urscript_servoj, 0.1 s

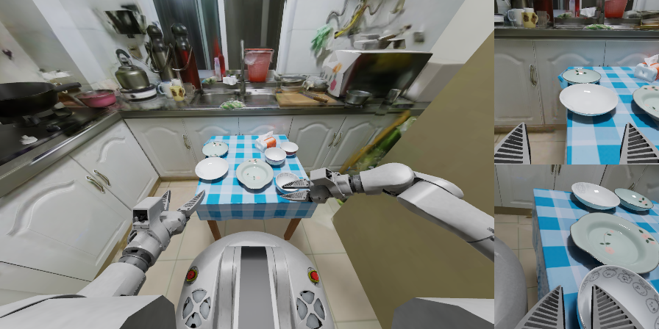R joints -80 -63 18 -130 22 -19 52, 405 -138 46, 34 70 -62, 94 -23 25, 35. L joints 127 -3 -8 -164 -6 17 -6, 347 251 111, 94 -2 -33, -1 -100 2, 119. Base. Head 0 42. Camera 40 25 535, 74 0 -67, 1 -100 0
servoj([-1.3991, -1.0914, 0.3105, -2.2667, 0.3857, -0.3393, 0.9045]) # right
rq_move(180) # right
servoj([2.2134, -0.0562, -0.1327, -2.8645, -0.1056, 0.2928, -0.1042]) # left
rq_move(2) # left
set_base([0.000, 0.000, 0.0000])
set_head([-0.0001, 0.7390])

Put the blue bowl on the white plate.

servoj([-1.3894, -1.0963, 0.3024, -2.2599, 0.3856, -0.3372, 0.9043]) # right
rq_move(255) # right
set_base([0.000, 0.000, -0.0004])
